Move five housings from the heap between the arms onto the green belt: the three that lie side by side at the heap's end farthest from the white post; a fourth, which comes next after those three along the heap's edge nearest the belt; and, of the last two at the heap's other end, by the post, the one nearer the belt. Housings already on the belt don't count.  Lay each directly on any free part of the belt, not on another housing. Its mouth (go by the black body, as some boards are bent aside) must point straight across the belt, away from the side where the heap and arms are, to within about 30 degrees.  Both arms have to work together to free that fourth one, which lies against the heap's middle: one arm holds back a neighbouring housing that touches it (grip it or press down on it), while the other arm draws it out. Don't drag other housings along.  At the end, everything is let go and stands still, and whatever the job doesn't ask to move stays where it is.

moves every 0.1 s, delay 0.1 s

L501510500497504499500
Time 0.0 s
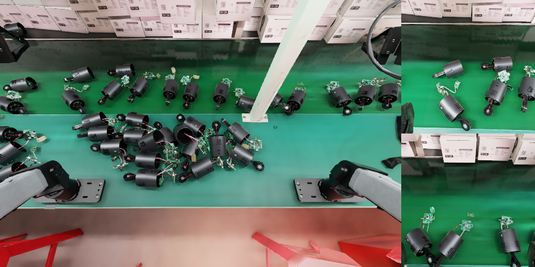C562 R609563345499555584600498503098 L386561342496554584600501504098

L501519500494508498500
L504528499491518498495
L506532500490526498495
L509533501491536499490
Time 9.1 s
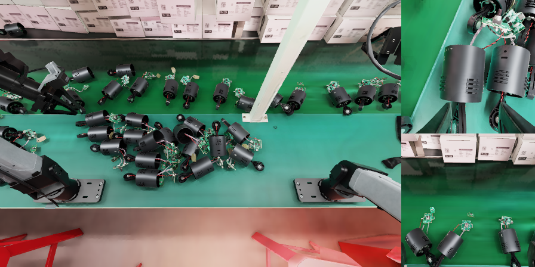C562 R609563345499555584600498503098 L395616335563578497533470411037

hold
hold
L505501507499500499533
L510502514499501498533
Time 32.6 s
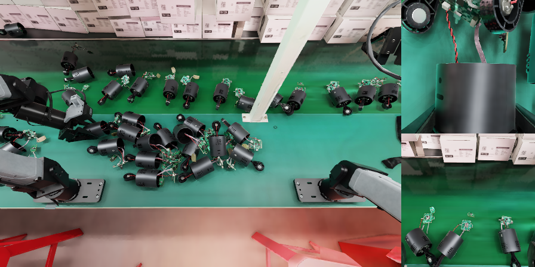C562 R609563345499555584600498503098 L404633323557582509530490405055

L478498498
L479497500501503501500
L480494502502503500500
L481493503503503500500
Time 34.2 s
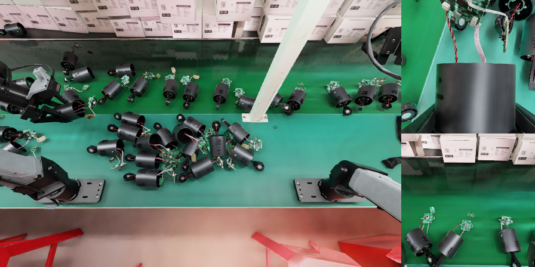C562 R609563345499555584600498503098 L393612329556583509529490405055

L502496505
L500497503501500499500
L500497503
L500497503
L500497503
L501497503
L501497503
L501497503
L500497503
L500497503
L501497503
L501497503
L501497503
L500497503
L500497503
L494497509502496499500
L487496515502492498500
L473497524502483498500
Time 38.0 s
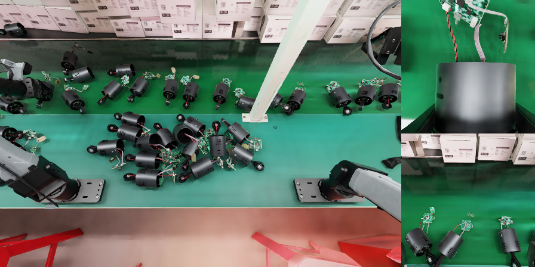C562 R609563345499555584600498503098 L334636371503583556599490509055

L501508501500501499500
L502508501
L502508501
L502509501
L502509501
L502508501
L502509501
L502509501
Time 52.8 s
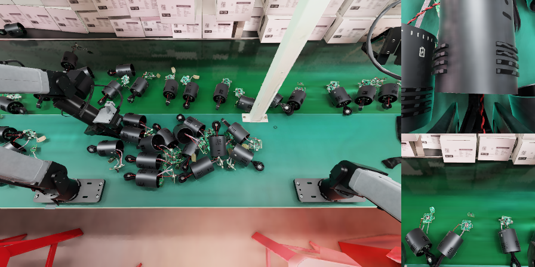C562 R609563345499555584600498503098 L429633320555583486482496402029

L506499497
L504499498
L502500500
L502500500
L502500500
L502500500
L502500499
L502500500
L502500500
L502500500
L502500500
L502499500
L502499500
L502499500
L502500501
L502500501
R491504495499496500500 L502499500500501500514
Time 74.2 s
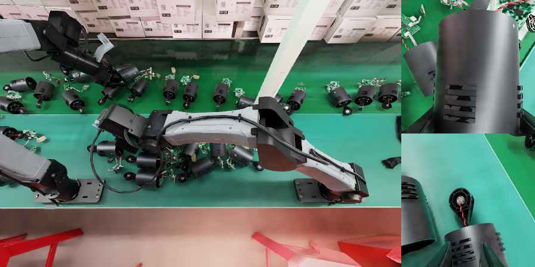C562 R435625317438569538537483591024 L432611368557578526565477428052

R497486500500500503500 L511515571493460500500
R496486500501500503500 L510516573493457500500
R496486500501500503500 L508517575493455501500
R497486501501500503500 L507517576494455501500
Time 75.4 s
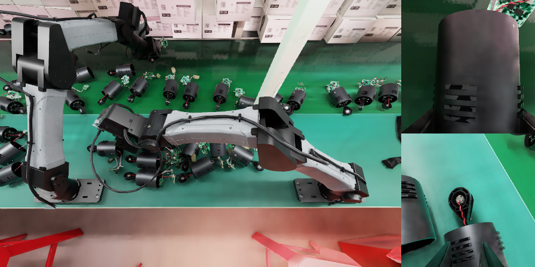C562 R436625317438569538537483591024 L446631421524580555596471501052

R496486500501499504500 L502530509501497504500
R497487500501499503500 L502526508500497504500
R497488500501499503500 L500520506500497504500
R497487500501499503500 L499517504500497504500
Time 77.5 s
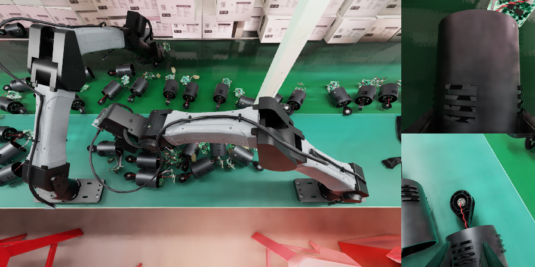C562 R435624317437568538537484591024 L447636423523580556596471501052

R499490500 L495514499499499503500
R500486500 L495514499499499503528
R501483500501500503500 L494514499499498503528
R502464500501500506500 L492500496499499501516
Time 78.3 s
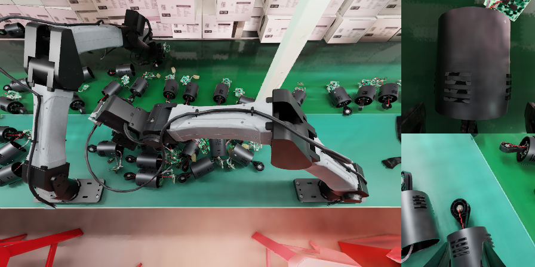C562 R439610316433564536535485593028 L446631419525582552595470502079

R567461507505477486513 L472440464504509501500
R576477506506472480519 L472461446504520503500
R575482502506468478514 L474480434504529504500
R573482499506466479519 L477498422503537504500
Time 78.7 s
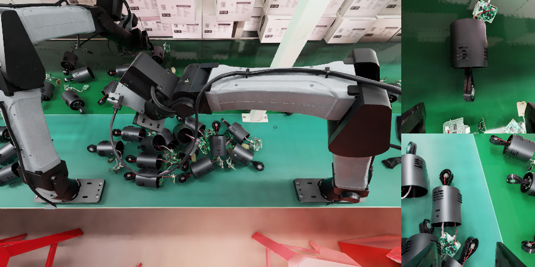C562 R463600320441577524510477597053 L437613405533579552594469488079

R572480497506464480513 L480505417502542504500
R573483498505465481516 L482503416504545503500
R573486499505466481510 L484501415506548502500
R575495503505470479510 L485499416508549501500
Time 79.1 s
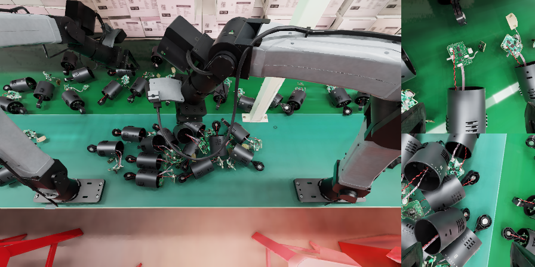C562 R490595321458590510474477594075 L430614377548581534583470453079

R576501507505473477506 L486499418510550500500
R576510508503476475500 L486499419511550500500
R576515508502478475500 L485500420512550499500
R569522508500482477500 L481502421512550501500
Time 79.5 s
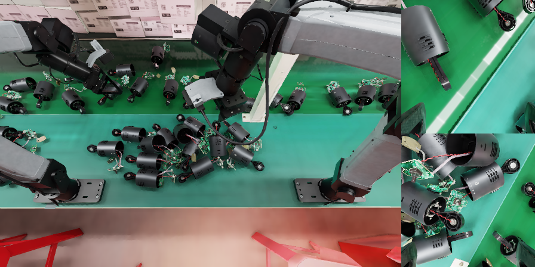C562 R515597322483598503448488585080 L424612349559580509553469421079

R564525507499485479500 L477506421512549502500
R549527508499489485500 L478508425512545502500
R538527508499492490500 L479510428511541502500
R526522507499494493500 L484513438509532501500
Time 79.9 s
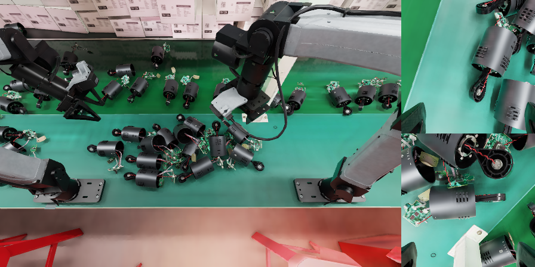C562 R532607325501600499438502579080 L417612325559580489516474405079

R518517505499496495500 L487516446507525501500
R511510503499497497500 L490516461505516501500
R507506501499498497500 L493515472503510501500
R502501499499499499500 L495512482501506501500
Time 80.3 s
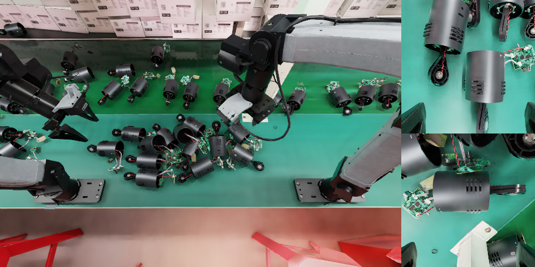C562 R535611326504600498436504577080 L415614313555582485499483402079

R499499496498500500500 L497509488499504501500
R499499497 L500506492498502499500
R499499498 L502504494497501498500
R498499498 L502504494497501498500
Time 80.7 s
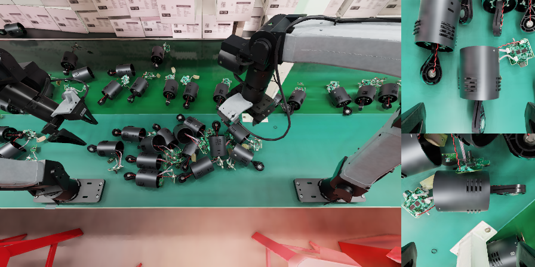C562 R535611326504600498436504577080 L414615311555582484497484401079

R498499498 L502504494497501498500
R498500498 L502504494497501498500
R498499498 L502504494497501498500
R499499498 L502504494497501498500
R499499498 L502504494497500499500
R498499499 L501504494497500499500
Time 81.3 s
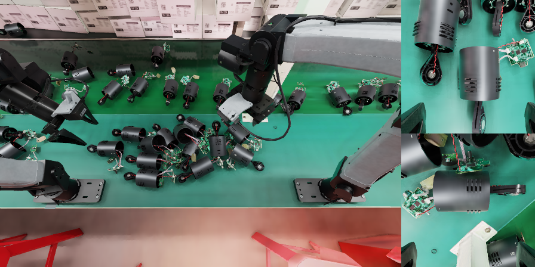C562 R535611326504600498436504577080 L414615311555582484496483402079

R498499498 L501503496
R498499498 L501502497
R498500498 L501502497
R498499499 L501502497
R499499498 L501502497
R499499498 L500502497
R498499498 L500502497
R498499498 L500501498
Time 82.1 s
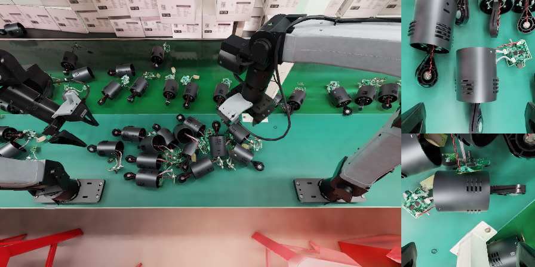C562 R535611326504600498436504577080 L415616310556581482496482402079

R498499499
R498499499
R500506498498500502500 L503506497500499499500
R501513497498499504500 L506511495
R506533492495499502500 L507523492499498498500
R510547490493498500500 L507531491498497499500
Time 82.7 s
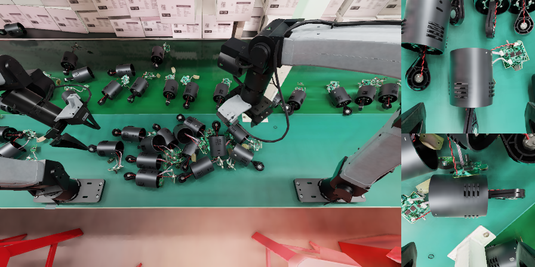C562 R534616325501600498436503576080 L416620308557580482496481402079

R510546490493498500500 L508531490497497499500
R508541491494498499500 L509528491497498500500
R506533491494499498500 L509522493
R505528490495500497500 L508520494
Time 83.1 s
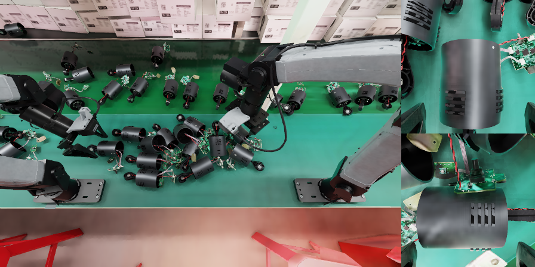C562 R535628324500600496434503575080 L418630305558580482497480402079

R504519492495500498500 L507516496
R504513493496500498500 L506513496
R502506496498500498500 L504507498
R502502499499499498500 L503503499
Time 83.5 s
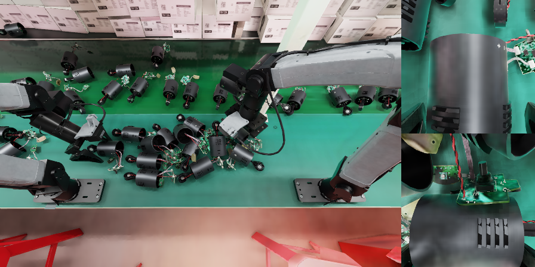C562 R536630323500600495434504575080 L419635304558579481498479402079

R502502499 L499500504501499501500
R502502500 L497499506502500502500
R501502500500500499495 L497499506503500502495
R501502500500500499495 L497500508503500502495
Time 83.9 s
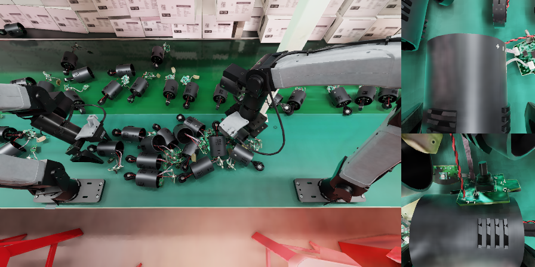C562 R536630323500600495434504575079 L420635304558579481498478402078

R502502499499500498490 L497500507503500502490
R502502499499500498490 L497500507503500502490
R501502499500499498490 L497500507503500502490
R501502500500499499490 L497500507503500502490
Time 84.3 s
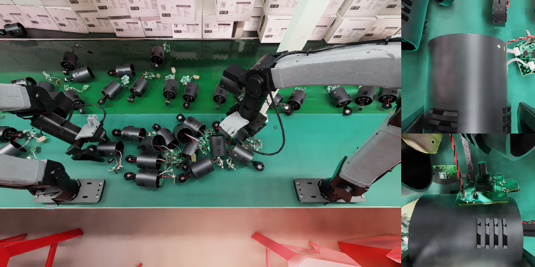C562 R536630324500600495434503575066 L420635304558579481498478402064

R502502500499500499490 L497500507503500502490
R502502499499500498495 L497500507503500502490
R502502499499500498495 L497500507503500502490
R501502499499500499495 L498499506502500502490
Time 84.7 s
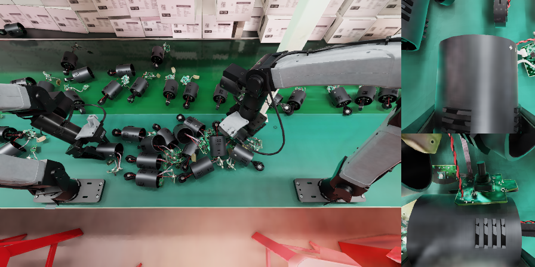C562 R536630324500600495434503575066 L419635304558579481498479402054

R501502500500500499505 L498499505502500502495
R501502499 L498499505502500502495
R503493502 L494494508503500503495
R505485506501500500500 L490489510504500504505
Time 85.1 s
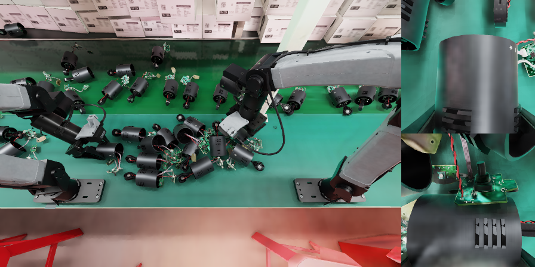C562 R536630324500600495434504575066 L419635304558579481498479402054

R503476507 L488484513505500504500
R501469509 L490480510504501503500
R496462505503499502500 L493476511503501501500
R493460502503499502500 L494473514503501501500
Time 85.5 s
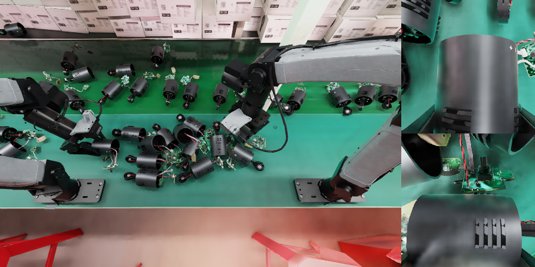C562 R537624324502600494435506575066 L417629306555582482499480402054

R492456498503500503500 L501468521502500498500
R491453496502500503500 L508464525500500496500
R491454494502500503500 L509466525500499496500
R490459494502500504500 L510470522499499496500
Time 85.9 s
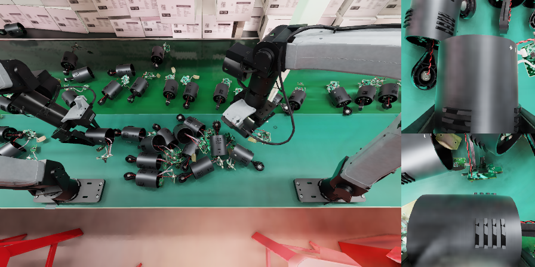C562 R536612323502600494434506575066 L416619313556581483498481402054

R492470495502501503500 L508477515499499497500
R493477496501501503500 L507483512499499497500
R495484497 L506489506499499498500
R496488497 L506493503
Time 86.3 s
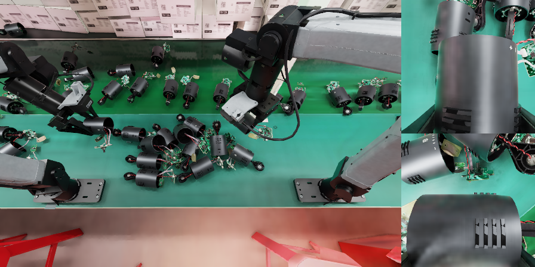C562 R535606322500600495434504575066 L417614317556581484498481402054

R499495498500501501500 L503496501
R500498500500501500500 L501497500500499500500
L501497500
L501497499
L501497499
L501497499
L501497499
L501497499
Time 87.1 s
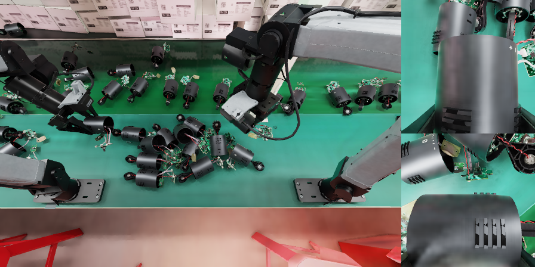C562 R535606322500600495434504575066 L417614317556581483498481402054

L501497499
L501497500
L501498500
hold
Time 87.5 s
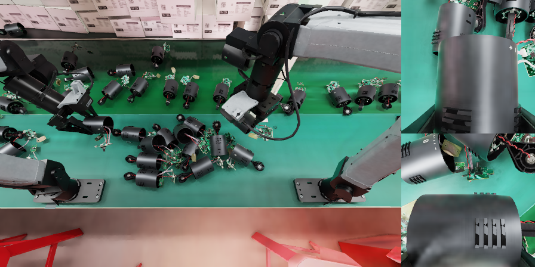C562 R535605322501600495435504576066 L417614317556581484499481402054

hold
hold
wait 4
R500500491499501501500 L499498510501497498500
R499500482499502501500 L497498519501494498500
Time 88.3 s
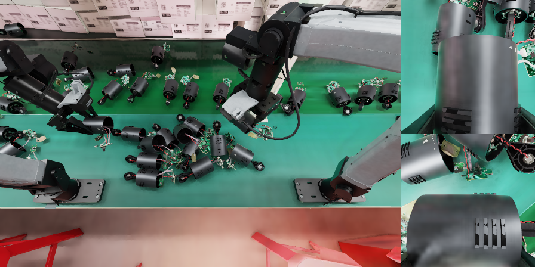C562 R535605322500600495435504576066 L417614317556581484499481402054

R507500466499509501500 L493498529501489498500
R515502454499515501500 L489501536499485498500
R541504462501531499500 L484503548499479498500
R561505476503544497500 L480503557498475498500
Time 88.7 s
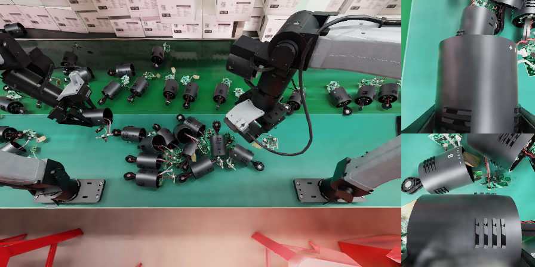C562 R540604310499600496443503582066 L414613327558581492511483402054

R576506485503553495500 L478503563498471497500
R581507492502557494500 L477503565497468497500
R579509498501558495500 L475504565496466498500
R574510504501557495500 L473506564495465498500
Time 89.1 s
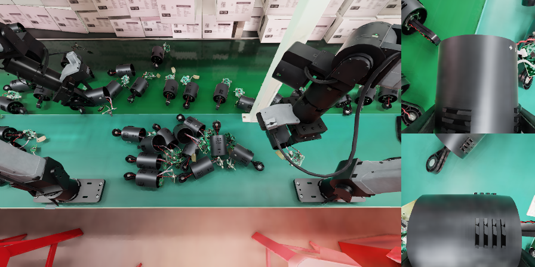C562 R565603306499600499497501600066 L407613349557581511538486409054

R566511515501555496500 L472507564494464499500
R562512522500554497500 L471508564494463499500
R557512531499552497500 L474508564494463499500
R553511535498551497500 L478508564494463498500
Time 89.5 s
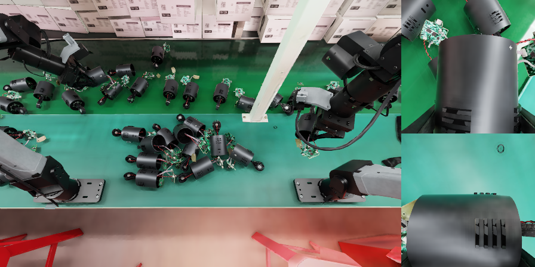C562 R586604314500600502557499582066 L399613371550581531567487427054

R549511540498550498500 L478509565494463498500
R548508544499551499500 L476510565495463498500
R545507546500552499500 L475510565495463498500
R542508547500553499500 L474510565496463498500
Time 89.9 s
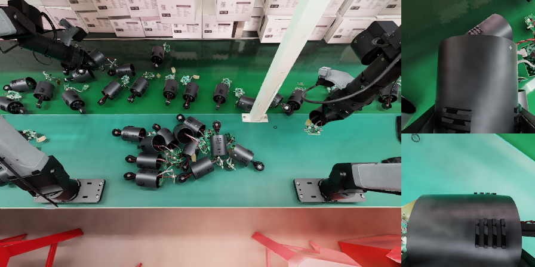C562 R602606328500600499592500540066 L392613393537581545588485455054

R537509549501555500500 L473512565496464499500
R535509550501556500500 L474515563495465499500
R530509551501558500500 L478524559497469500500
R527510552501559499500 L481532554498473500500
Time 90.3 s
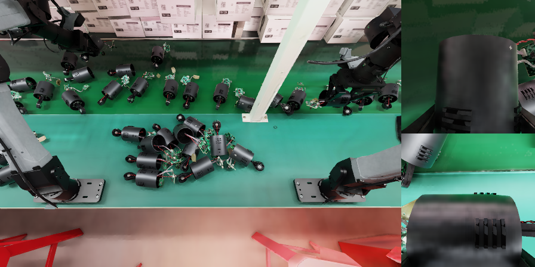C562 R612608344500600500599500486066 L385614414523581554597482486054

R520510552501559499500 L489545539498481501500
R515511550500559499500 L495552528498488501500
R511511550501559499500 L499552516497493502500
R508511551501560499500 L501548513498495502500
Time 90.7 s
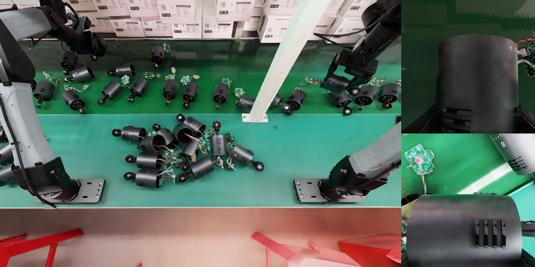C562 R617609363500600503576502435066 L384628423516582554598481500054

R508513551500560499500 L501536513500497503500
R508516553500561499500 L500528513501498503500
R508528549501554498500 L499524511501498503500
R509540543502547498500 L498521510501498503500
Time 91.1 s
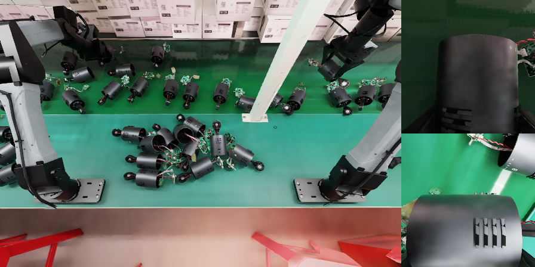C562 R619612381501600505528504404066 L385635426515582555598481501054

R510553521498532498500 L498516508500498502500
R511561504496520498500 L498513507
R510555493494511498500 L496509504
R509550488493506498500 L495509500500500501500
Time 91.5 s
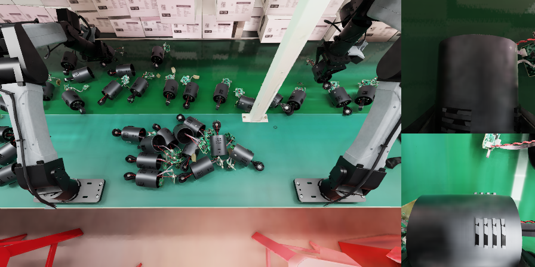C562 R620625388502600506503506400066 L385636427515582555598481501054

R509541490494503498500 L495509499
R508535490494501498500 L496510499
R508528490494501498500 L497510499
R508524490494501498500 L496510499
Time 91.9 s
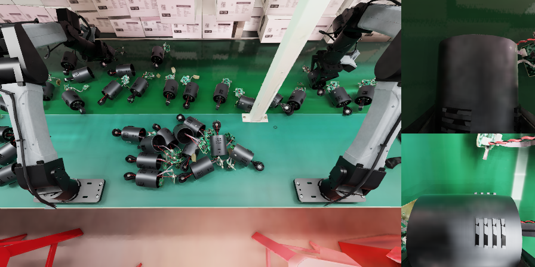C562 R620631387502600505501505400066 L385636427515582555598481501054

R505516493496501499500 L496510499
R501511495497500499500 L496510499
R501511495 L496510499
R502511495 L496510499
R502511495 L497510500
R502511495 L497510500
R502511495 L497510499
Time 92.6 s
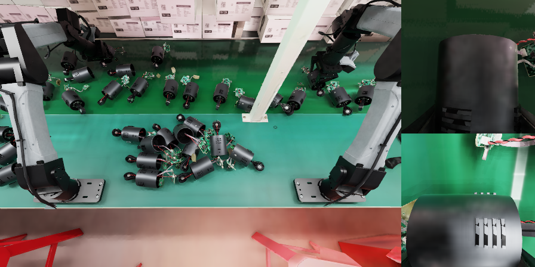C562 R620631387502600505501505400066 L385636427515582556598481501054

R502511495 L497510499
R502511495 L497510499
R502511495 L498510498
R502511495 L498511498
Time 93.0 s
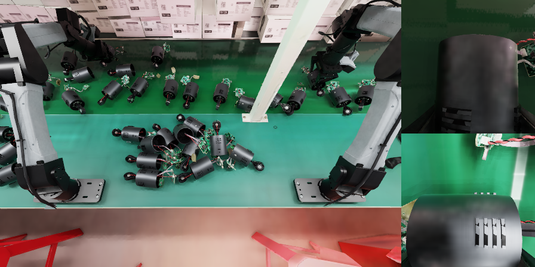C562 R620631387502600505501505400066 L385636427515581556598481501054

R502511495 L498511498
R502511495 L498511498
R502511495 L498511498
R502511495 L498511498
R502509497 L499511497
R501506498 L499510497
R501505499 L499508498
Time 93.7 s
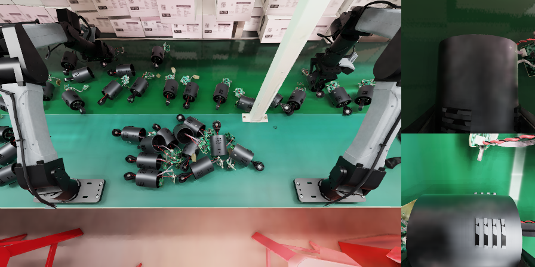C562 R620633387502600504501503400066 L385636427515581556598481501054

R501505499 L499508498
R502505499 L499508498
R502505499 L499508498
R501505499 L499508498
R501505499 L499508498
R501505499 L499508498
R502505499 L498508498
R502505499 L498508498
R501505499 L499508498
R501505499 L499507498
R501505499499500500520 L499507498498499501527
R502505499499500500520 L499507498498499501527
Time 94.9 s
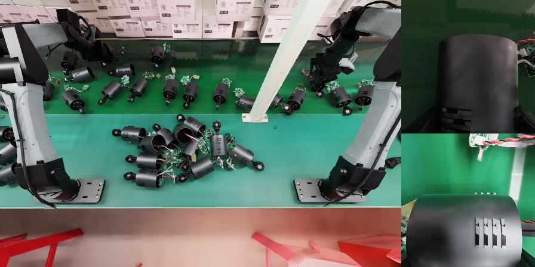C562 R620633387502600503501503400074 L385637427515581556598482501065

R501504499499500500512 L499505498498499500515
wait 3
R498487501502500500500 L497484496501500499500
R496473503503500500500 L494470494502501498500
R495456502503500500500 L491452488
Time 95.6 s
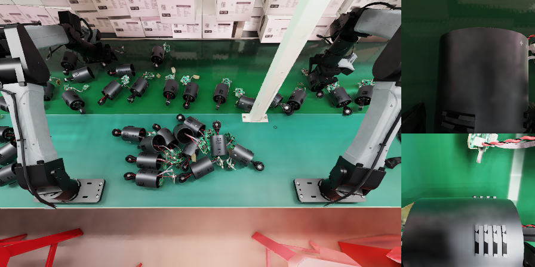C562 R620634386502600502501502400085 L385639427515582555598482501079

R495438503505500500500 L489434484503500498500
R494432490508500499500 L488417481509500500500
R491432474509500499500 L490404479514500501500
R489438457511499498500 L498408464517501501500
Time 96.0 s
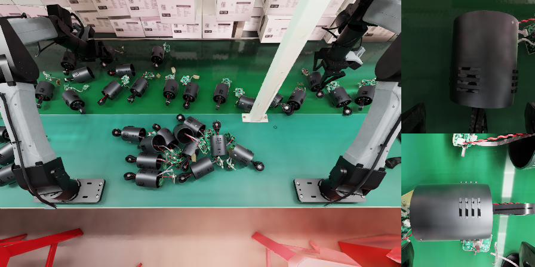C562 R620621381502600501500501400085 L382626418515584553598481502079

R488449450512499498500 L504418452520501501500
R489463453511499498500 L510432438520501500500
R491471459508499498500 L513440433519500500500
R493479472506499498500 L513446435519500499500
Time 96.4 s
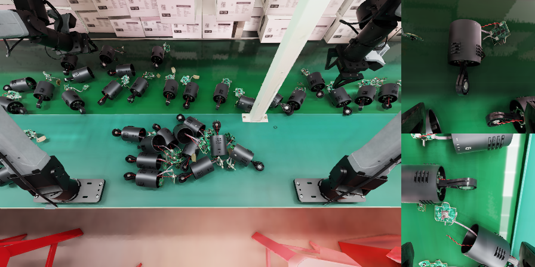C562 R616609364503600509500509400085 L384608400513572568599483498079

R495483482506499498500 L512448439519500499500
R496487492505499499500 L510455449516500499500
R497488496504499499500 L508461457514500499500
R498489500504499500500 L506469471511500499500
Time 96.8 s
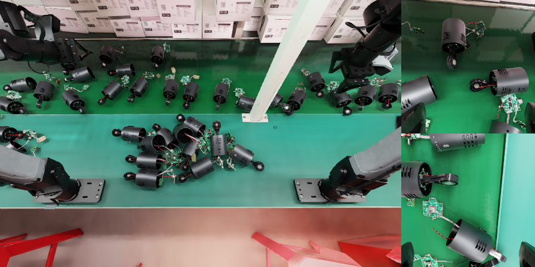C562 R616608360504599510500510401085 L388597382513561578599486495079

R498489500503499501500 L503476479508499498500
R498489500503499501500 L501481489506499498500
R498489501503499501500 L500483494505499498500
R497489501503499501500 L500487499504500499500
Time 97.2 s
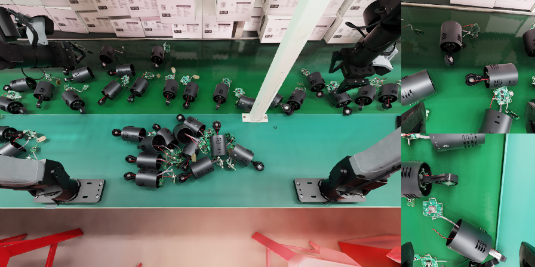C562 R616608360504599510500510401085 L389595378513559580599486495079

R497489501503499501500 L500491501503500500500
R497489501504499501500 L500491501
R497489501504499501500 L500491501
R497489501503499501500 L500491500
R497489501503499501500 L500491500
R497489501503499501500 L500492500
R497489501503499501500 L500492500
R497489501504499501500 L500492500
R498489502504499501500 L500492500
R498489502504499500500 L500492500
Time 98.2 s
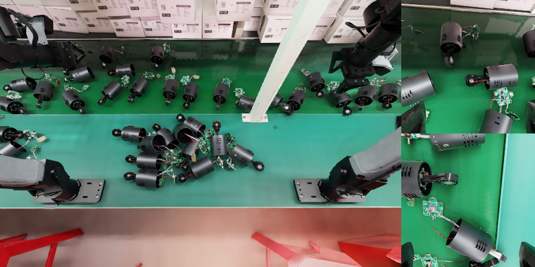C562 R616608360504599511500511401085 L389595378512558580599486495079

R498490501503499500500 L500492500
R499490501503499500500 L500492499
R499490501503499500500 L500493499
R499490502503499500500 L500493499
R499490502503499500500 L500493499
R499490502504499500500 L500493499
R499490502504499500500 L500493499
R499490502503499500500 L500494499
R499491501 L500495500
